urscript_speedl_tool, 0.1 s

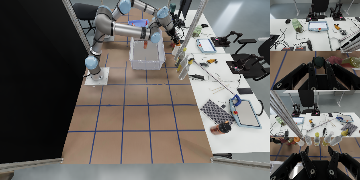R 388 663 904, 64 77 0, 1 0 -100, 75. L 500 842 1348, 62 79 0, 0 0 -100, 31. Camera 995, -1 87 49, 100 1 0

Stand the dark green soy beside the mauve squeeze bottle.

speedl(in_tool([0.000, 0.000, 0.000, 0.00, 0.00, 0.00]), a=5) # right
rq_move(36) # right
speedl(in_tool([0.000, 0.000, 0.000, 0.00, 0.00, 0.00]), a=5) # left
rq_move(254) # left
